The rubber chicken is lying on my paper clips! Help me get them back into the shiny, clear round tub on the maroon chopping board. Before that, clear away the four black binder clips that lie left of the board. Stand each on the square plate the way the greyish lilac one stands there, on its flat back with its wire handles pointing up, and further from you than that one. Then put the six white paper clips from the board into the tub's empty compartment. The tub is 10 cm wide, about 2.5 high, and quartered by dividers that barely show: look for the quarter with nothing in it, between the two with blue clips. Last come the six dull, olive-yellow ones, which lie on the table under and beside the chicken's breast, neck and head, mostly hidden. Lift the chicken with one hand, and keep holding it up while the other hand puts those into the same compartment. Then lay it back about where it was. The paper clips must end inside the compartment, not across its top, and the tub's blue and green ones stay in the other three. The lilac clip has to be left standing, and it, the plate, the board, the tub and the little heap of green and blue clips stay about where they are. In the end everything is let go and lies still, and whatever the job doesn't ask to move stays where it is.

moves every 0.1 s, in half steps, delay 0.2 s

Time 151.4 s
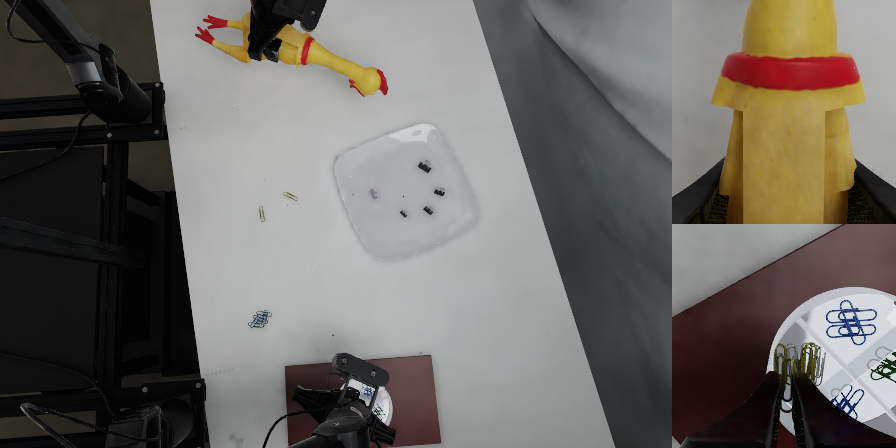C579 R501681209501600500592499460007 L473661366500600500467500406054

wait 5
R500500500500500500514
R500500500500500500508
hold
hold
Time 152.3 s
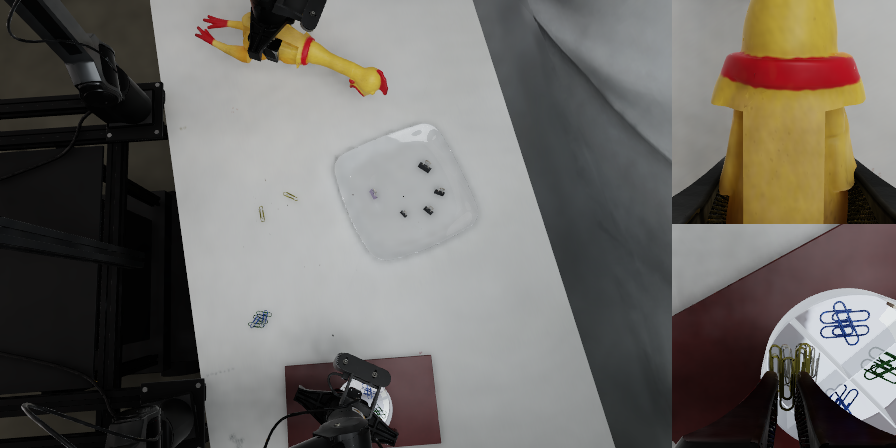C579 R502681209501600500592499460016 L473661366500600500467500406054

hold
hold
hold
R493488515500496502500
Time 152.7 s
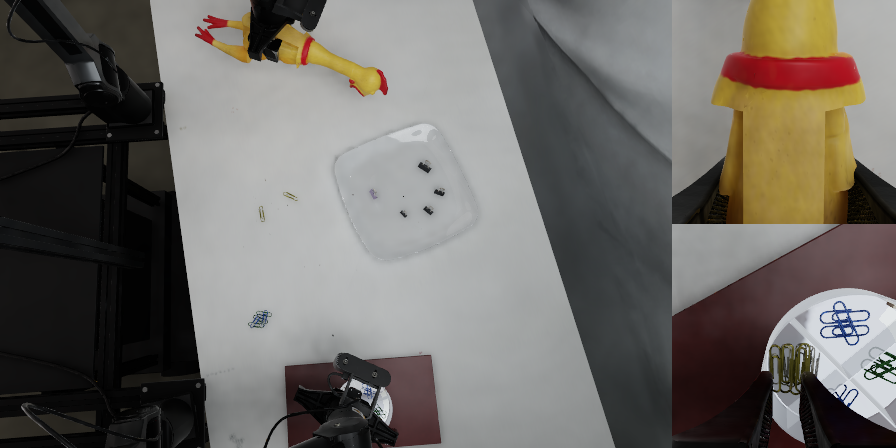C579 R502681209501600500592499460015 L473661366500600500467500406054

R486476530502494502500
R465478570499482506509
R446486605498474508509
R435494628498468510505
R428498632498466510500
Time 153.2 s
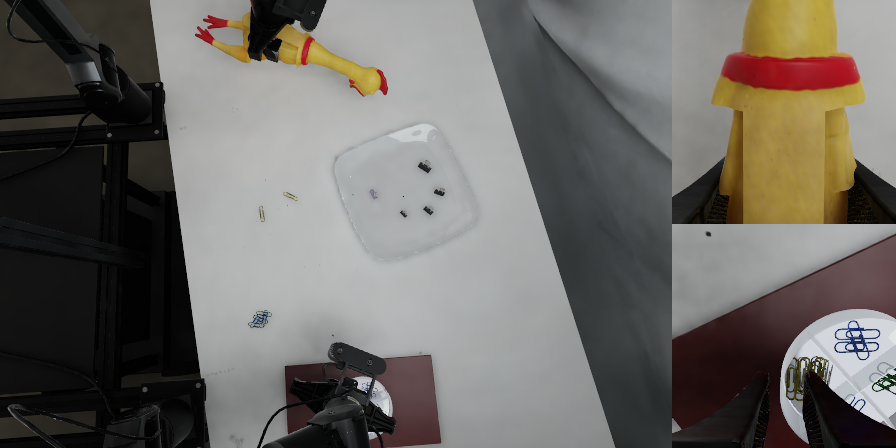C579 R498678218500600499595500468023 L473661366500600500467500406054

R424500632496466507500
R424500632497468505500
R428500634497470505500
R428502632497470505500
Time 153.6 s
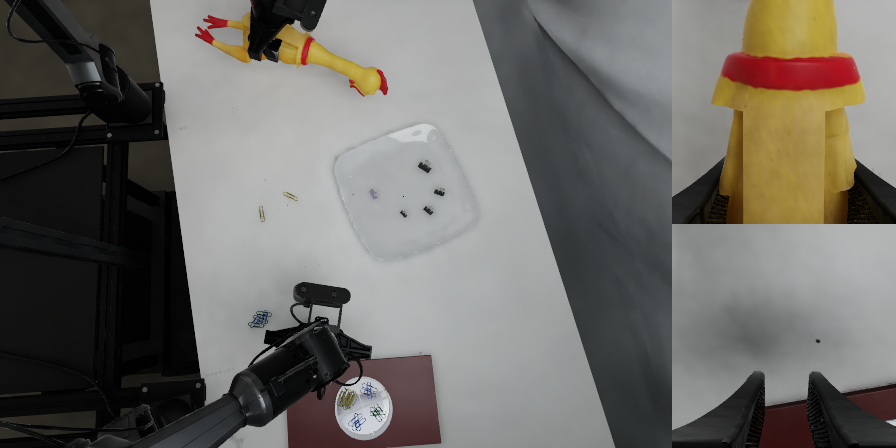C579 R488677241499600497599501489023 L473661366500600500467500406054

R428502632499474504500
R426504632500476502500
R426504632502480500500
R426504632504482501500
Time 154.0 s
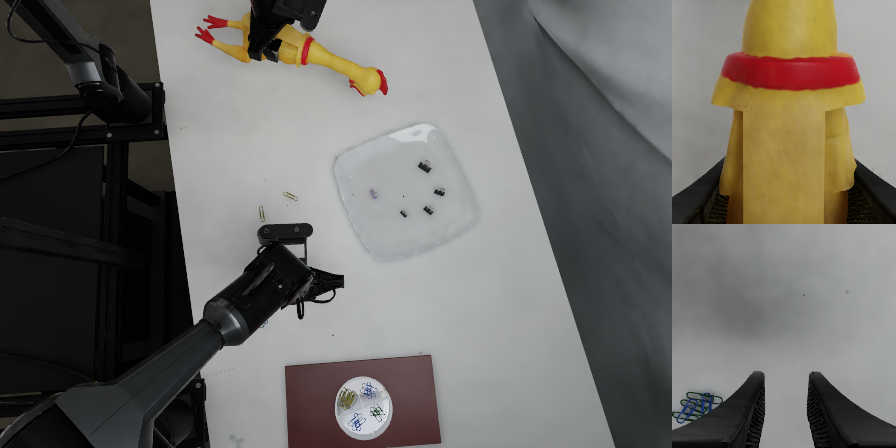C579 R478677263499600497600501507023 L473661366500600500467500406054

R427510628504486501500
R430518624504490501500
R444536593504496503500
R459548563502498502500
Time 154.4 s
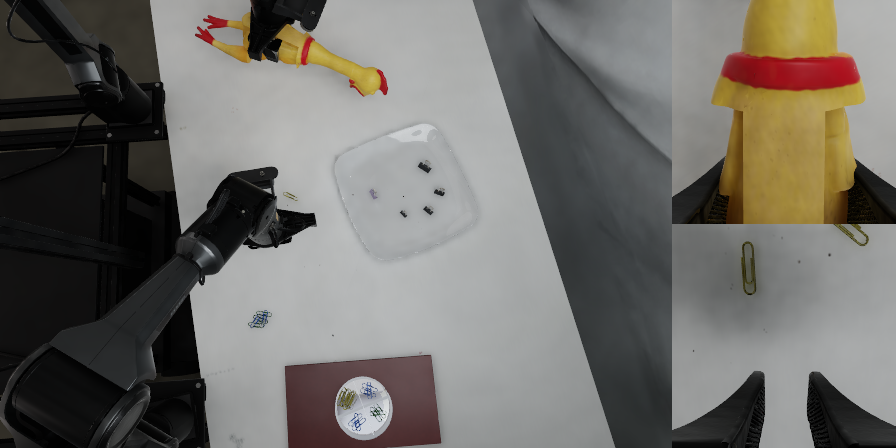C579 R467678286502600500598498518023 L473661366500600500467500406054

R475538532
R488522518
R494508511
R496502507
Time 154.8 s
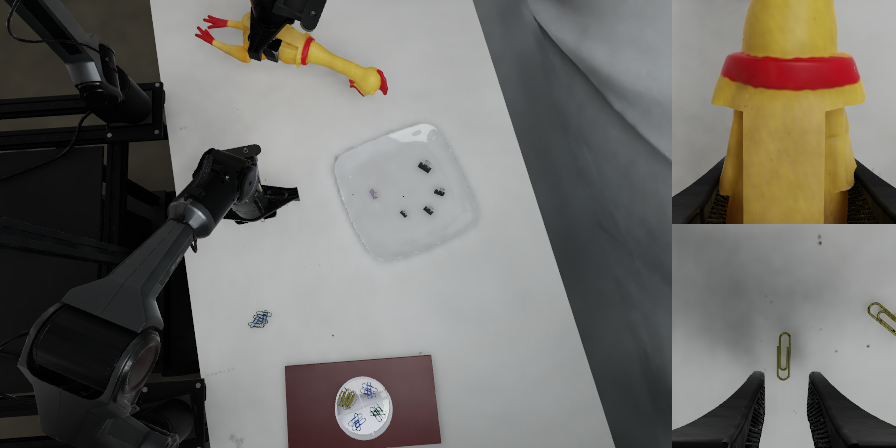C579 R462684293501600499598500520023 L473661366500600500467500406054

R497504505
R497504505
R497504505
R497502504
hold
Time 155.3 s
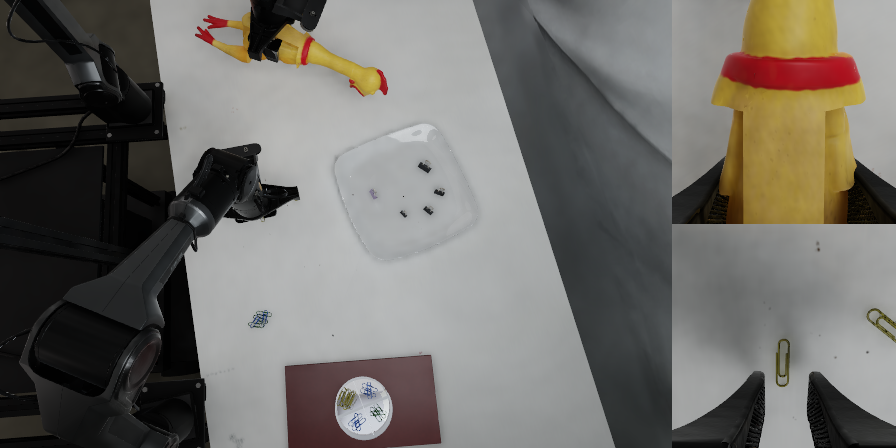C579 R462684293501600500598499519023 L473661366500600500467500406054

hold
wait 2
R498516500
R496532499500502500500
R496538499
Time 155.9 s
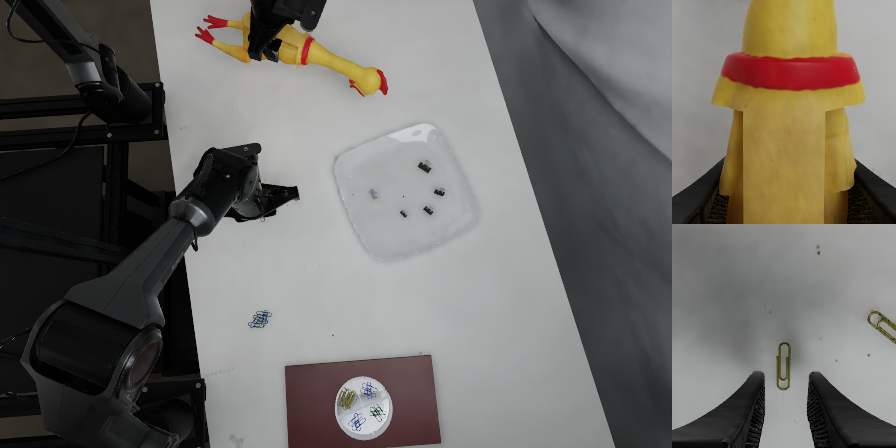C579 R462684294501600501598499519023 L473661366500600500467500406054

R495538495
R494526491
R496514491
R496508491
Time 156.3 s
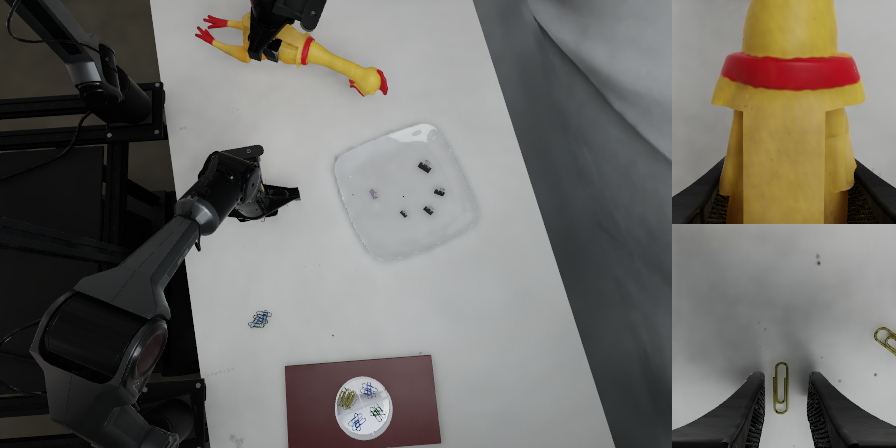C579 R462689295501600502598499518023 L473661366500600500467500406054

R496506491
R496506491
R496506491
R495504493498500502478
R497504493498500502478
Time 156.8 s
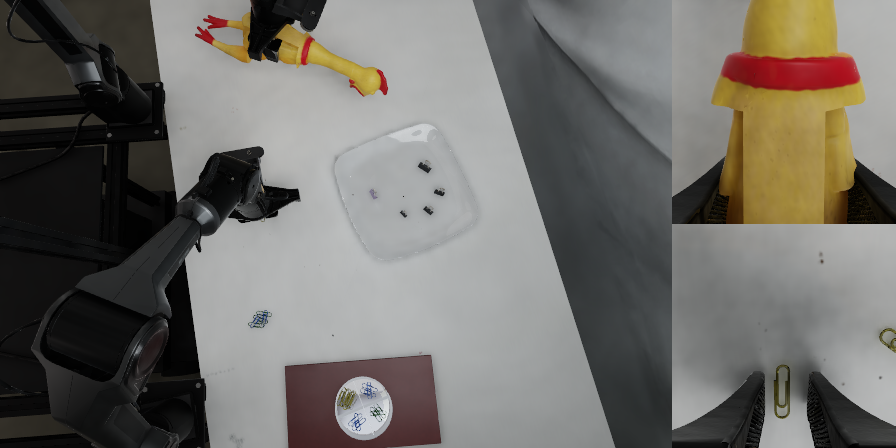C579 R462689295501600501598499518023 L473661366500600500467500406054

R499504494498500500491
R499504494498500500495
R499504496498500500495
R499504496498500500495
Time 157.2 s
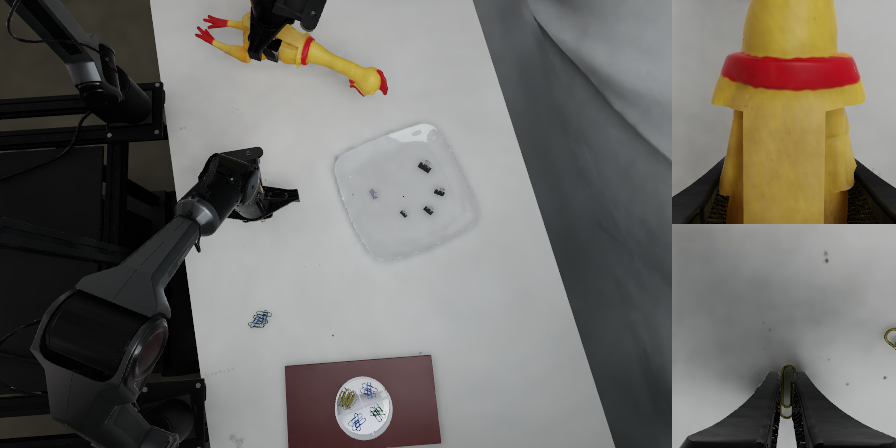C579 R461689295500600501598499518007 L473661366500600500467500406054

R499502496
R499502496
R499502496
R499502496
R499502496
hold
R508474483
R515446468502500498494
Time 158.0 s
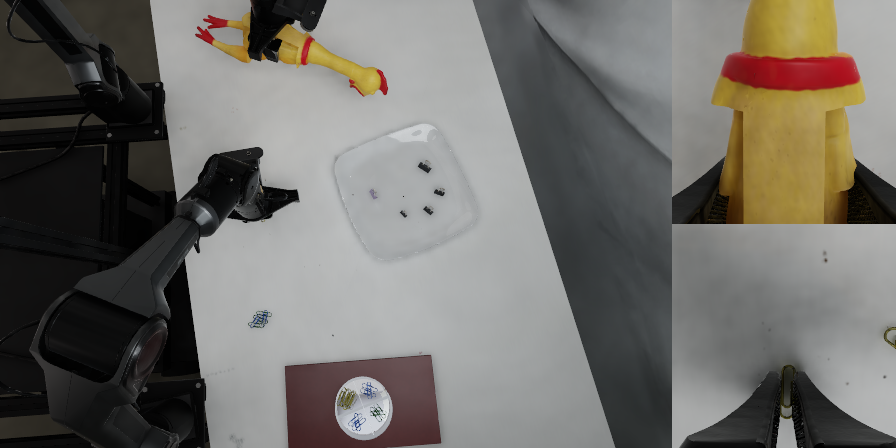C579 R461689294501600502598499517007 L473661366500600500467500406054

R531428439505502497494
R550412424509504494494
R569432400507510495494
R577456381502514498494
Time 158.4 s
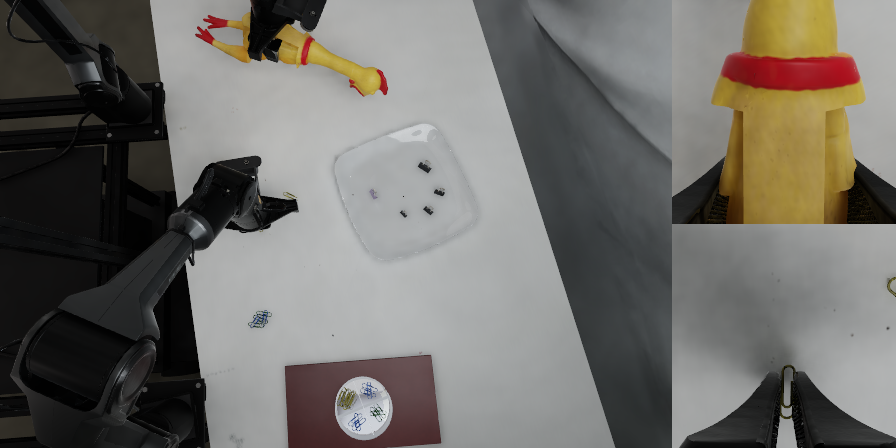C579 R463683285501600501599499516007 L473661366500600500467500406054

R580474367498520502494
R581480365498524502494
R582482368500528500494
R582482368502530498494
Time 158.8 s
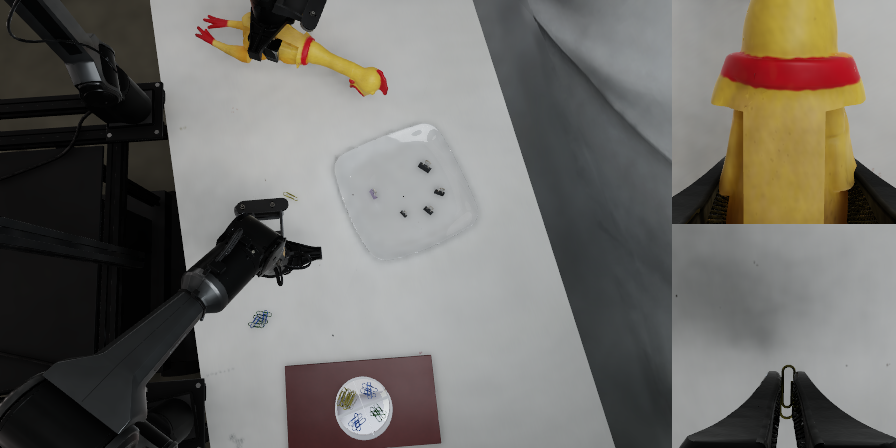C579 R475679263499600498600501504007 L473661366500600500467500406054

R582484366503532496494
R582484366503534495494
R584484366504536493494
R585484364504536493494
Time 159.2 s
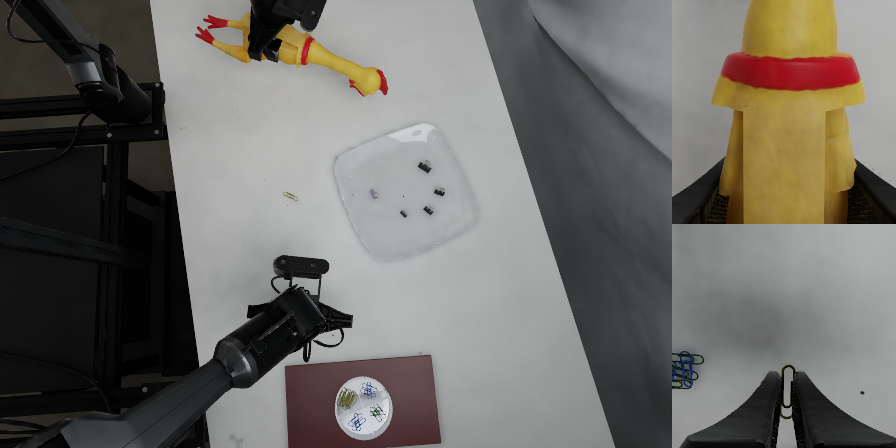C579 R486679239496600497599504484007 L473661366500600500467500406054

R584486368504534491494
R583488372504532489494
R572502407504520489494
R560514435502510488494
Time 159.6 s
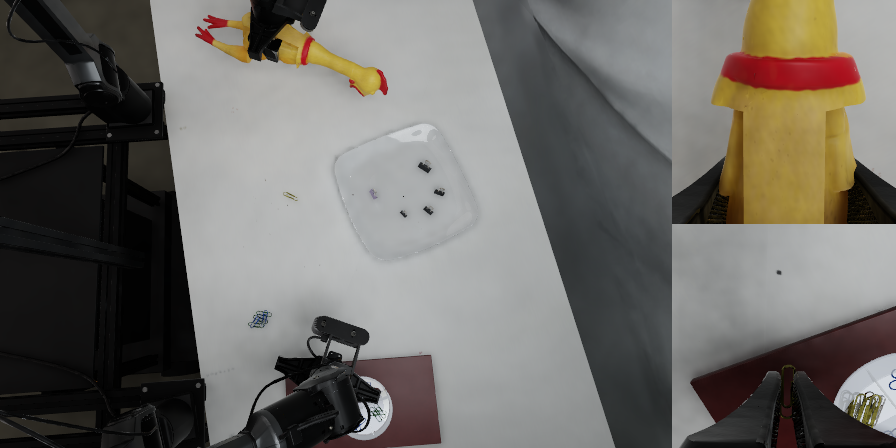C579 R496679217495600499593504463007 L473661366500600500467500406054

R543510468502502488494
R535498487502500490494
R528490493502500490494
R525488497502500492494
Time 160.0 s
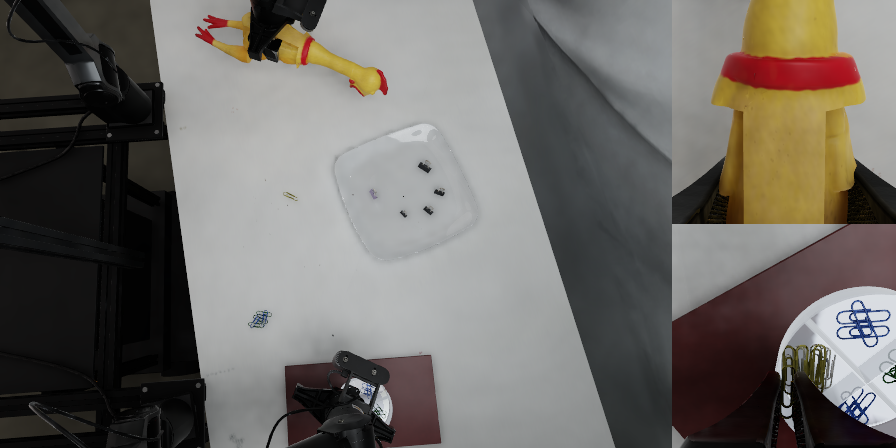C579 R500682209497600500591503459007 L473661366500600500467500406054

R525488497502500492494
R525488497502500492494
R521490498502500492494
R514492501
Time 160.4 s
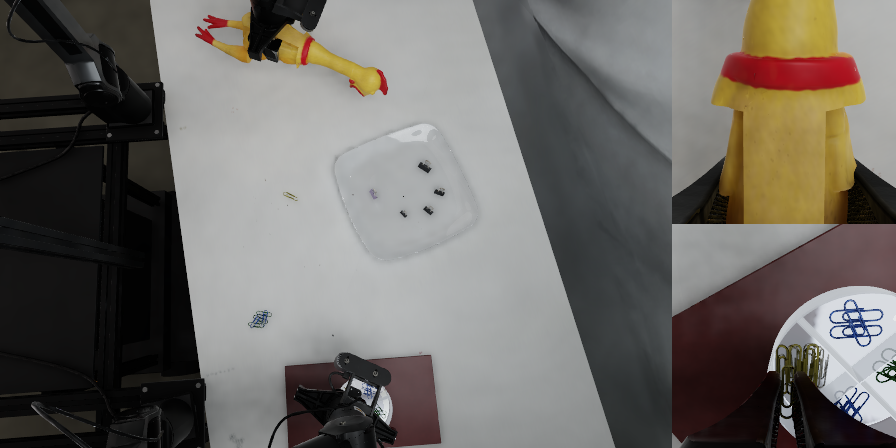C579 R501682209498600500591502459007 L473661366500600500467500406054

R508494502
R504496501
hold
hold
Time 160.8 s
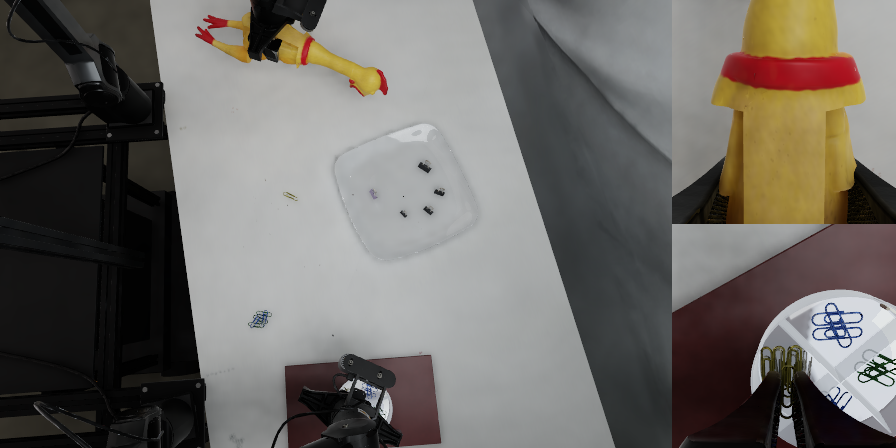C579 R503681208500600500591500459007 L473661366500600500467500406054

hold
R500498500500500500514
R500498500500500500508
hold
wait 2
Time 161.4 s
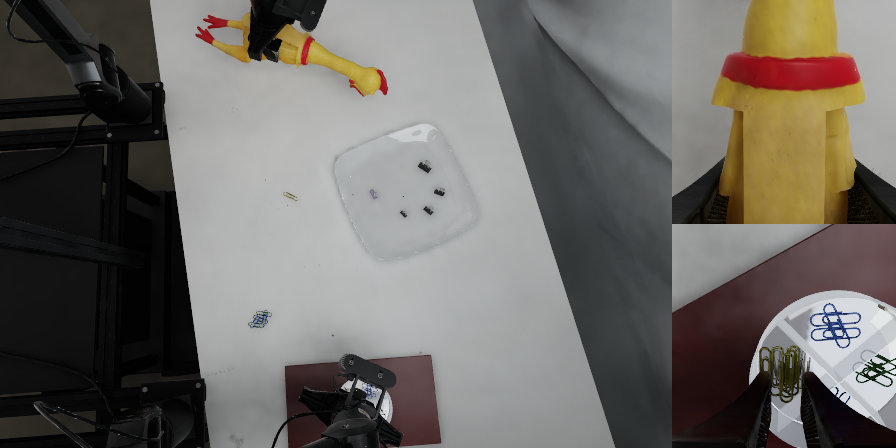C579 R503681208500600500591500459015 L473661366500600500467500406054

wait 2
R494488519500490502500
R488476538500480502500
R473480580499456506513
R458490616496436509513
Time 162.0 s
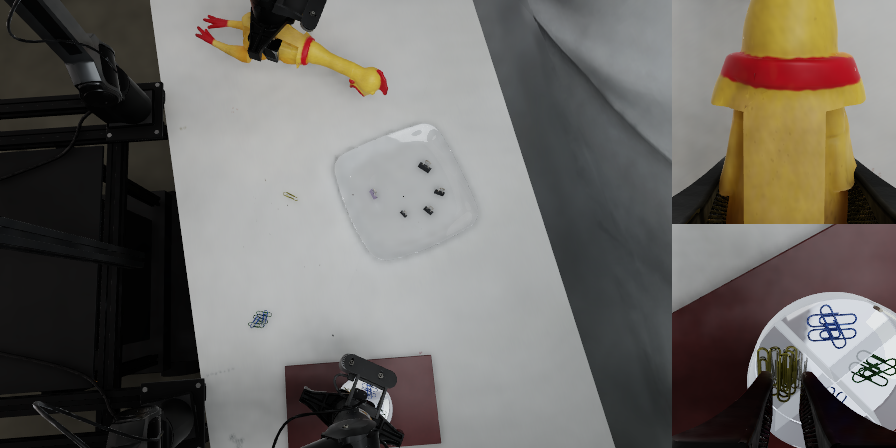C579 R504679210501600500593499462015 L473661366500600500467500406054

R449498641496422511507
R445500650496416509500
R442504654496416509500
R442506654496416507500
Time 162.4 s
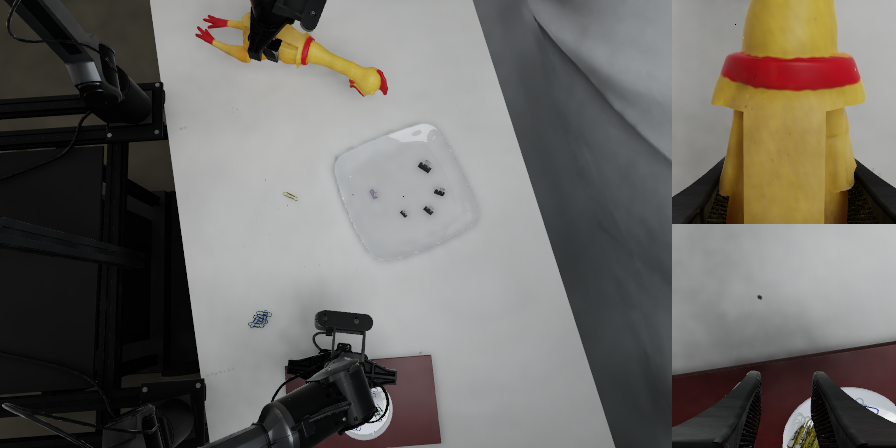C579 R498677232499600499600501501027 L473661366500600500467500406054

R440508653497420505500
R440508653497422505500
R440508653497428504500
R441508651500430502500
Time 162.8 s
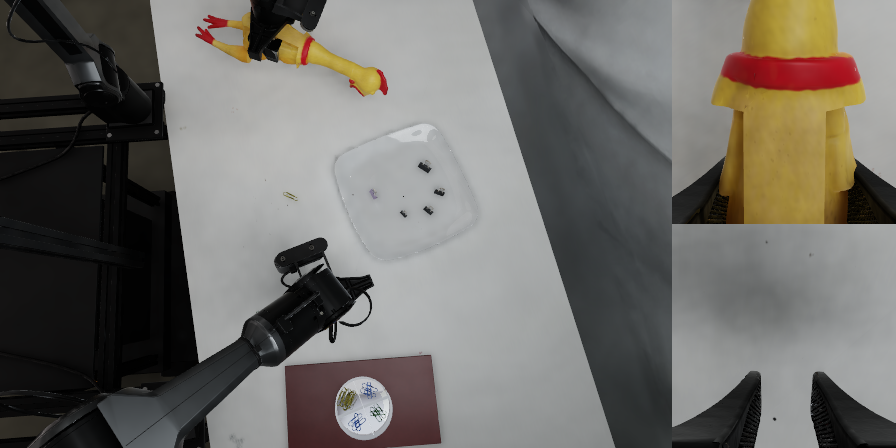C579 R491677258500600498588501547027 L473661366500600500467500406054

R441512649500434500500
R441518649502436500500
R449526620500448500500
R457530593498460502500
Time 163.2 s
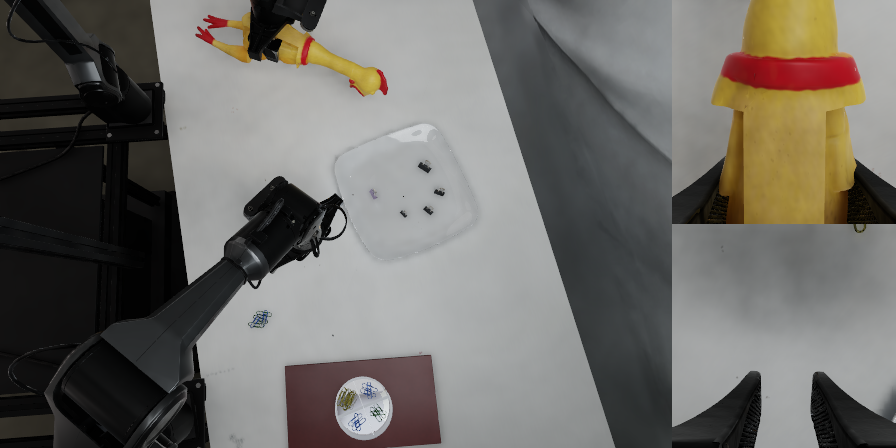C579 R483677285502600501564498577027 L473661366500600500467500406054

R463538572495468503500
R468542565495472503500
R476532540495482503500
R483522515495490503500
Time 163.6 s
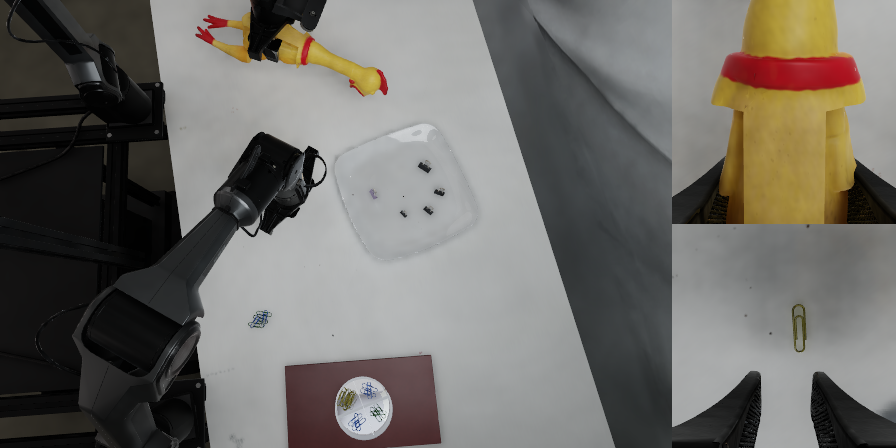C579 R478682301502600503547496588027 L473661366500600500467500406054

R486512499495496503500
R489510496495498503500
R489508496495498503500
R489508496
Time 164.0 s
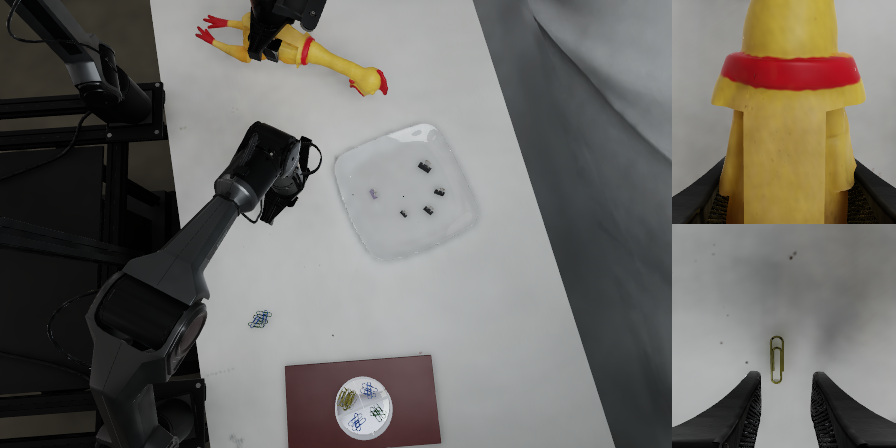C579 R477683304502600503543496590027 L473661366500600500467500406054

R493508496
R495506497
R496504499
hold
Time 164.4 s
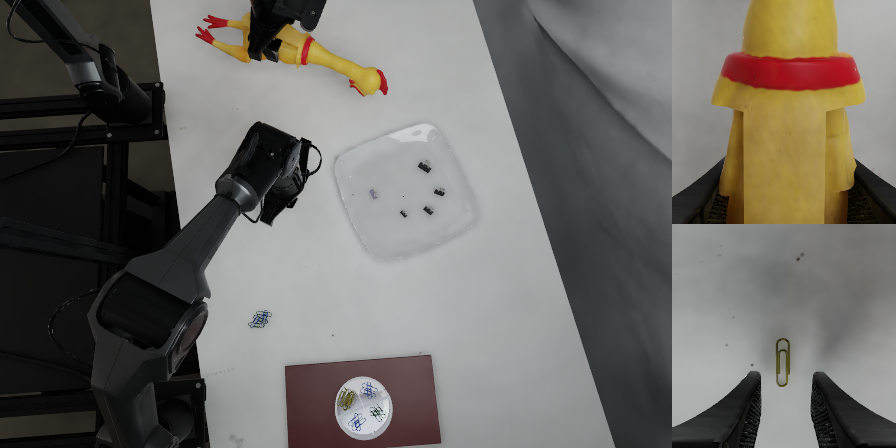C579 R476684303501600501543499590027 L473661366500600500467500406054

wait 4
R498514500
R494528499
R496534499
R498536500
R500524502
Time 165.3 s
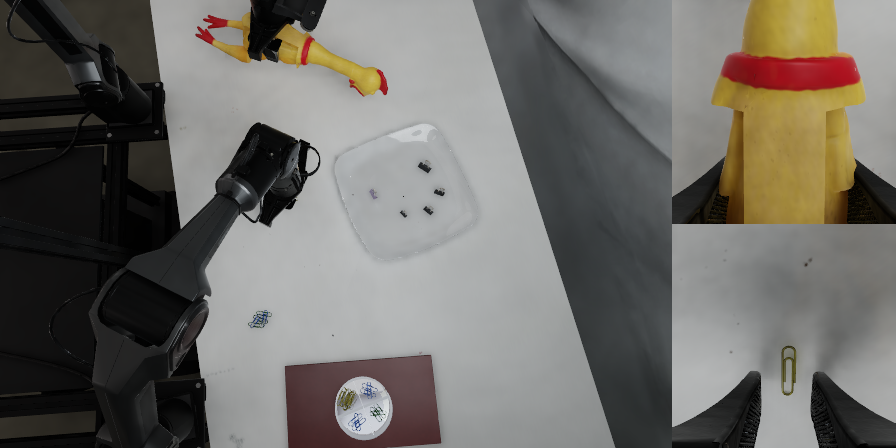C579 R475687302500600499543500590027 L473661366500600500467500406054

R502512502
R502506502
R502504502
R502504502
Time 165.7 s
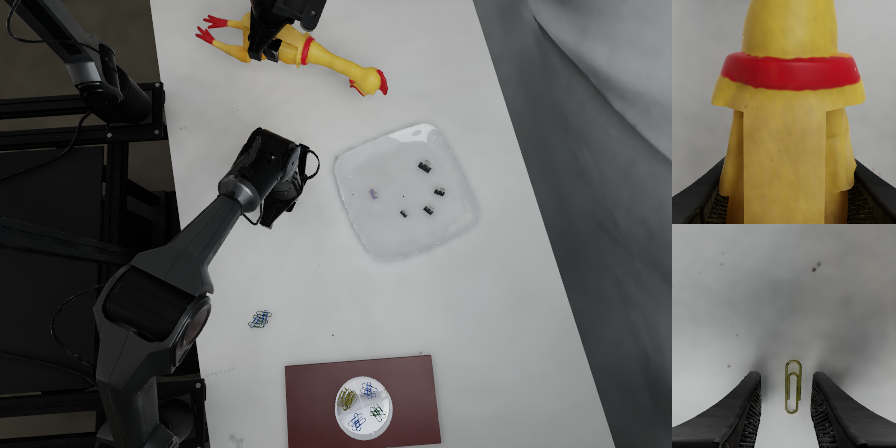C579 R475689302500600499543500590027 L473661366500600500467500406054

R502504502
R502504502500500498473
R500502500500500500473
R500502500500500500487
R500502500500498500495
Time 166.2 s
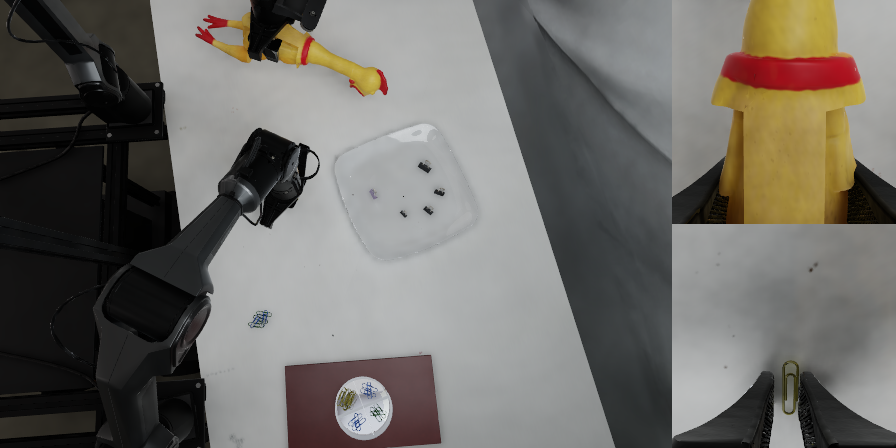C579 R475689302501600500543500590007 L473661366500600500467500406054

R500502498500500500495
R500502500500500500495
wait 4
R506474483500506498495
R511444467502514498495
R522426433502528498495
R535414409505540497495
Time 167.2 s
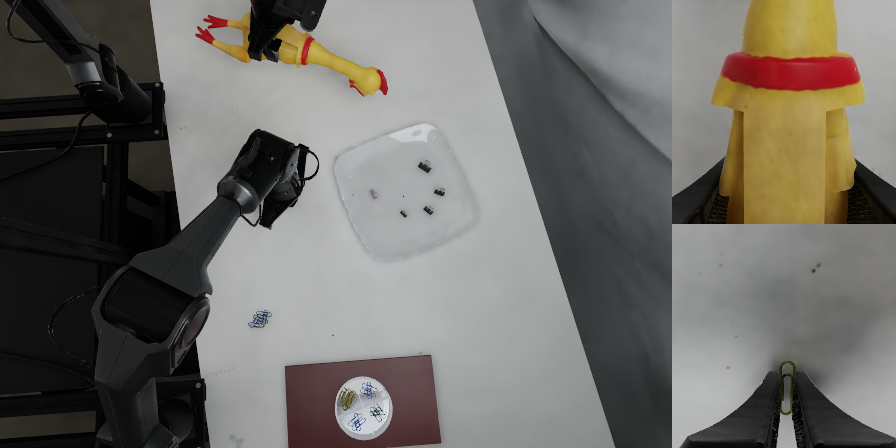C579 R475688301501600500543499590007 L473661366500600500467500406054

R544438374500552500494
R548462355496560501494
R550480347495566503494
R552486345496570501494
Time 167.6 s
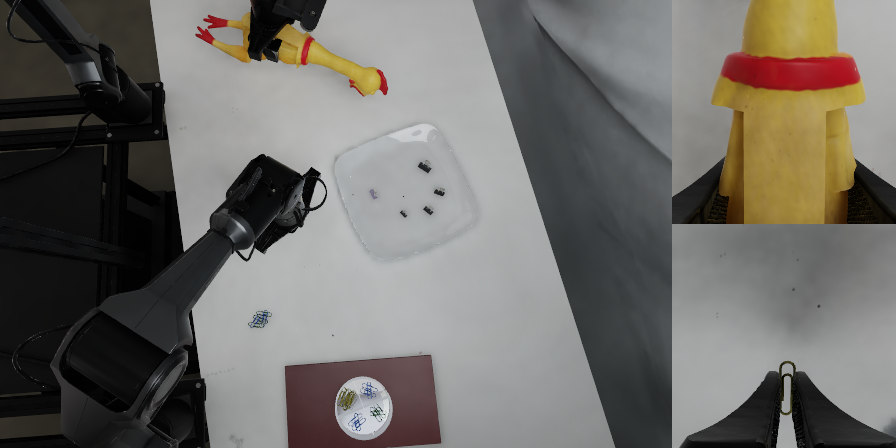C579 R480679282500600499565500576007 L473661366500600500467500406054

R552486347498574500494
R552486347498576500494
R552488345498580498494
R552488345501582496494
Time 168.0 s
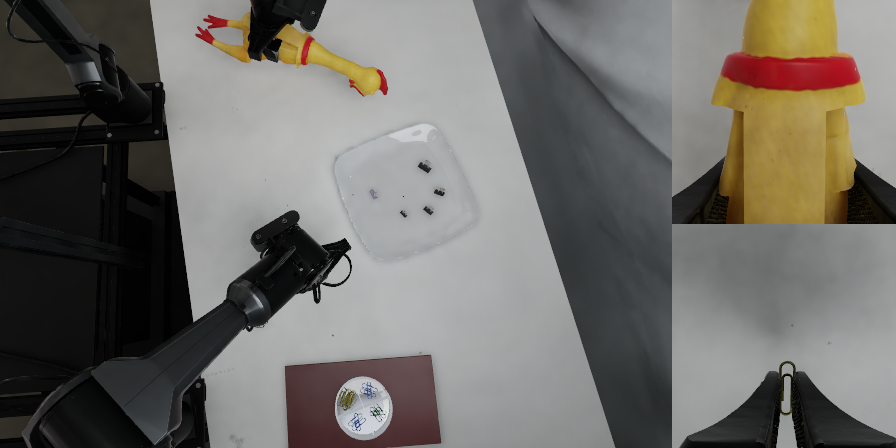C579 R487678257497600497590504544007 L473661366500600500467500406054

R550488343501584494494
R550490343501586494494
R550492347502584492494
R546494352500582492494
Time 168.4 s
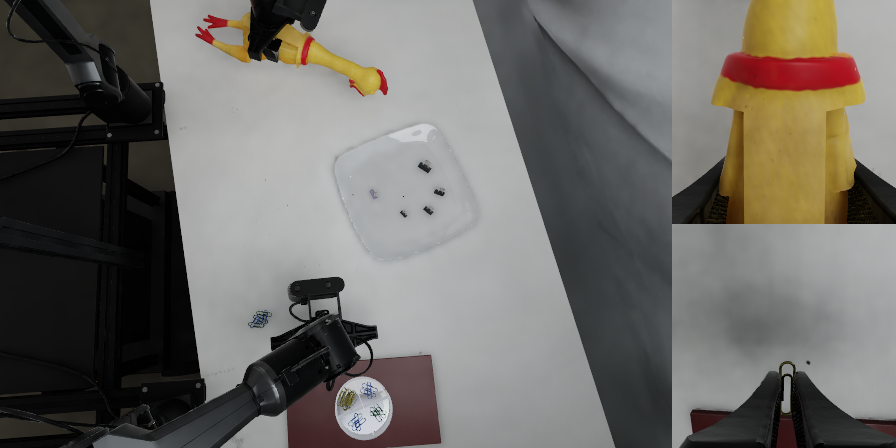C579 R494678231496600499600504497007 L473661366500600500467500406054

R537506389500558492494
R526520422499534494494
R515516458499514496494
R506508479
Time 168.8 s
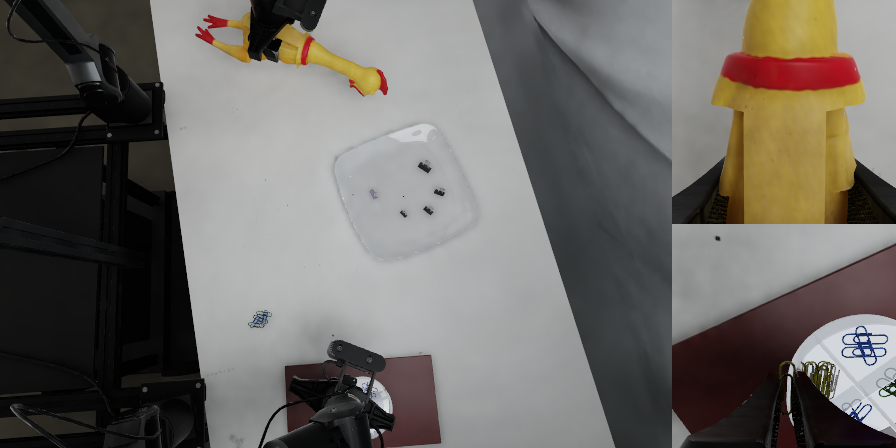C579 R501679211500600500592500460007 L473661366500600500467500406054

R504500489
R504496493
R502496492
R502496492
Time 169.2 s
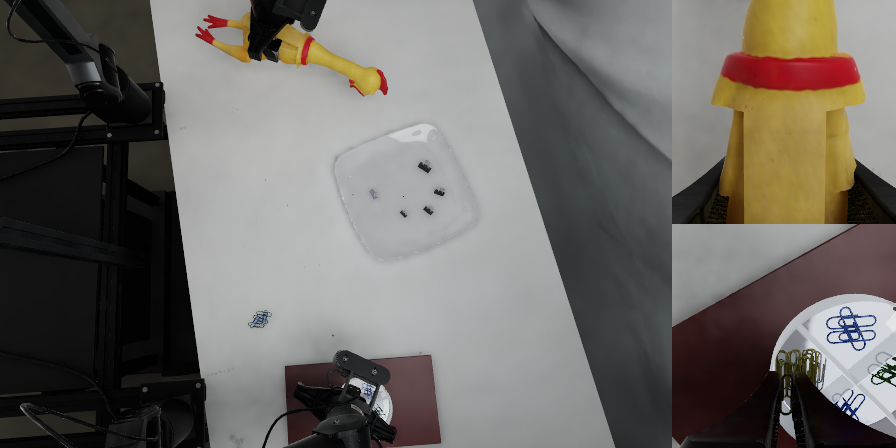C579 R501681210501600500591500459007 L473661366500600500467500406054

R501496494
R501496496
R502496498
R502496498
R504498501
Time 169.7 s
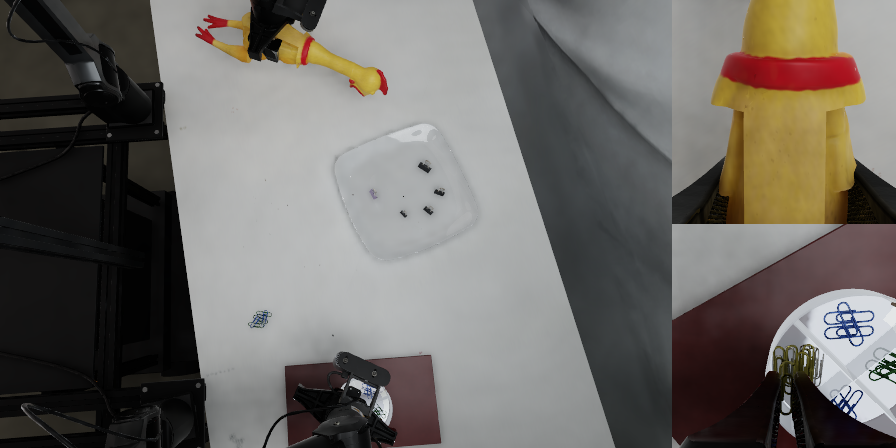C579 R501681209501600500591499459007 L473661366500600500467500406054

R504498501500500498514
R504498501500500498508
hold
hold
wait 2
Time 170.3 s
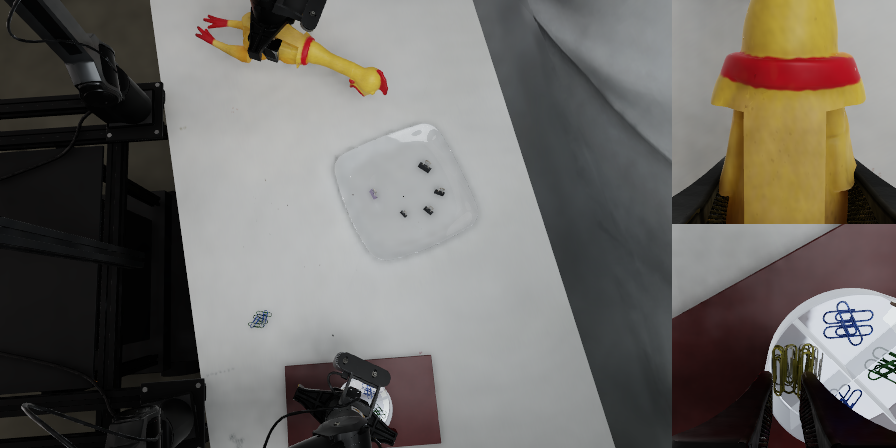C579 R501681209501600500591499459015 L473661366500600500467500406054

hold
R500478500501506496516 L496502448500516502500
R500456500501514494516 L492504398500534502500
R498428500506540483509 L487508363499548504500
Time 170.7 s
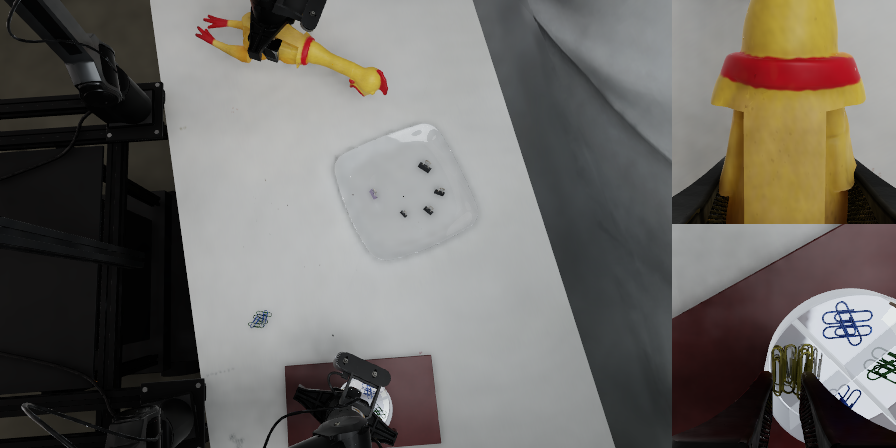C579 R501680209502600500591499459022 L473661365500600500465500406054

R491414496511564474500 L483510352499552504500
R466416485516586473540 L483510352498552502500
R440430474521598476540 L484510350498554502500
R422448464527604477540 L484510350498552500500
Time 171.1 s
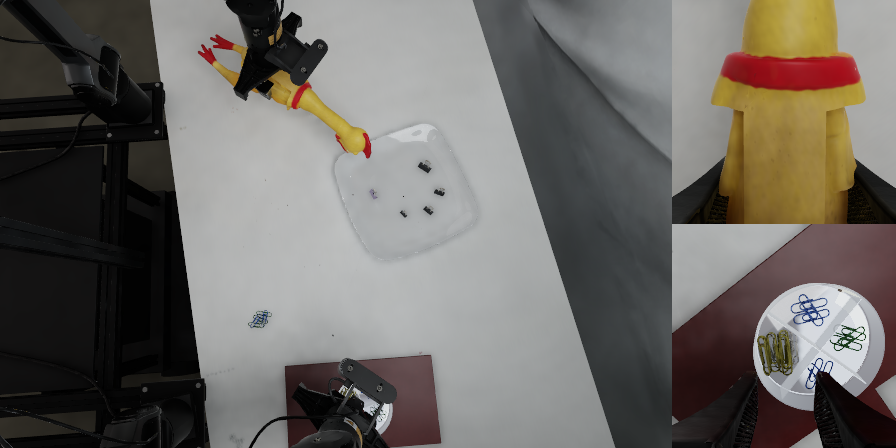C579 R502666208517599501576488436045 L471662342498600501438500421054

R414456460530604475536 L486510348496552497500
R416462460533602470523 L492520349496548497500
R422462464534598464509 L495528352495544497500
R449478477524566474500 L498552391496530497500
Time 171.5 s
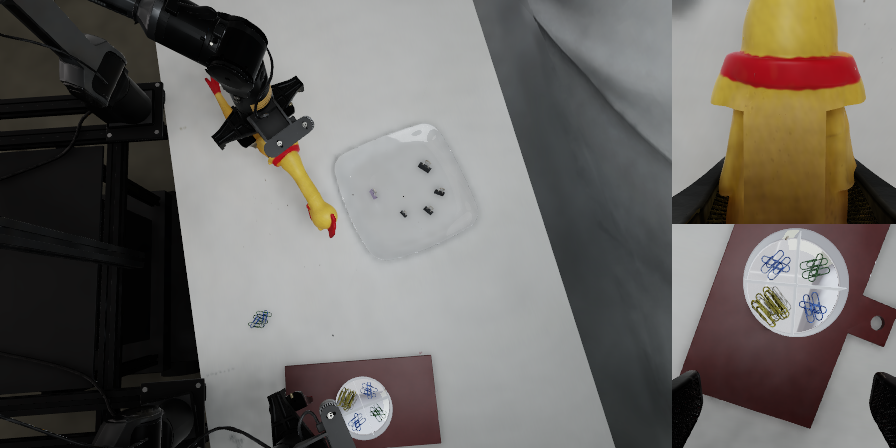C579 R488656201533594500528491404099 L468663318499600502417500444054

R477492491515534487500 L500570429496518497500
R494502501507512497500 L505580466496506499500
R500504502504504499500 L503586486
R499506504 L499574494
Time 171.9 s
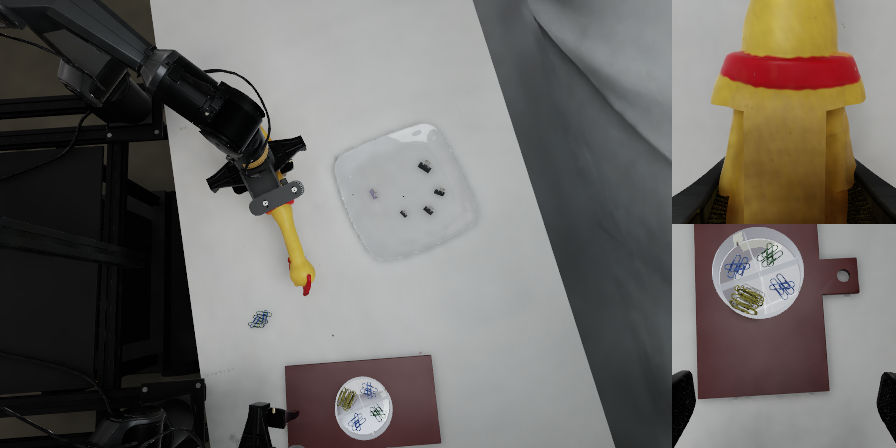C579 R482653198543590498500498400099 L468672304501600501410501457054

R499506504 L499562496
R499504504 L499538496
L499522496
L496514497
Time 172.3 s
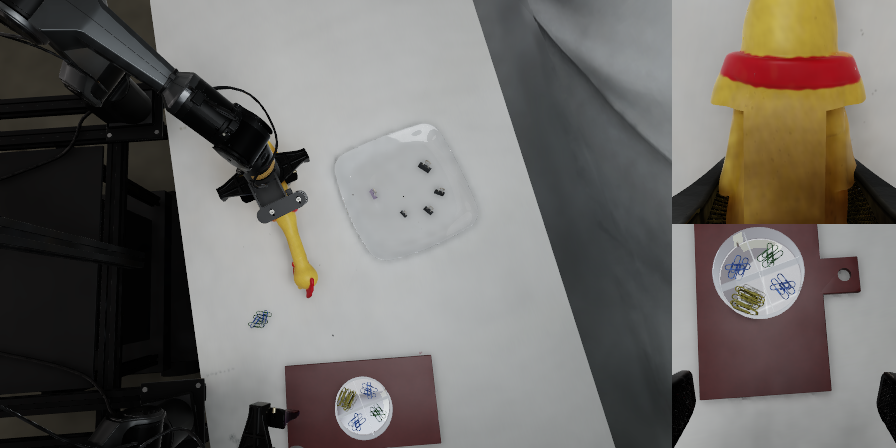C579 R482653198543590499499499400099 L468681304501600500410501457054

L495512497
L495512497
L496508497
L498506500
